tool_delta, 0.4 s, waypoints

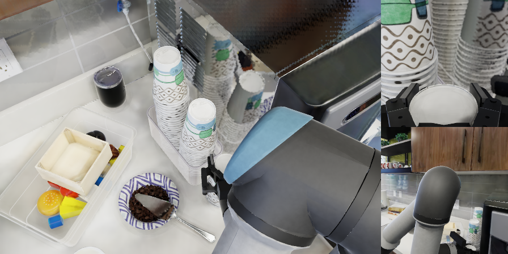R 81 743 414, -14 26 96, 99 0 14, 54. Camera 895, 0 83 56, 100 0 0

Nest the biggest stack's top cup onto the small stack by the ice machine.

R489500505500500500499
